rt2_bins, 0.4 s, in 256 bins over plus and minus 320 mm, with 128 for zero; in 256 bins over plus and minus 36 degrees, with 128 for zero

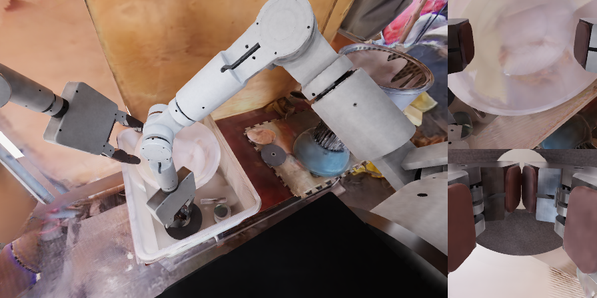R 396 -34 140, 7 0 -100, 42 -91 3, 23. L 616 9 383, 25 -39 -88, 64 -61 46, 101. Base. Head -29 48. Camera 54 -30 896, 58 -32 -75, -48 -88 0

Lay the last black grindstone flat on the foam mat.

0 127 129 127 129 129 128 102 128 128 128 128 128 128 2 128 128 128 128 128
